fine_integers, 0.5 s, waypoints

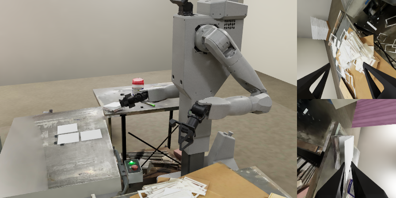R 380 -439 65, 53 -71 -46, 24 -40 89, 17. L 344 519 196, 66 44 -61, -36 -53 -77, 89. Base. Camera 947 1769 932, -31 -89 -34, -94 33 0
37994,-43893,6474,19892,6026,4243,1702,34354,51886,19618,-21527,8437,-6556,8860,0,0,0

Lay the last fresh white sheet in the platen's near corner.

38230,-45087,9066,19799,5984,4225,460,34351,51914,19636,-21535,8417,-6566,8997,-4,10,-9
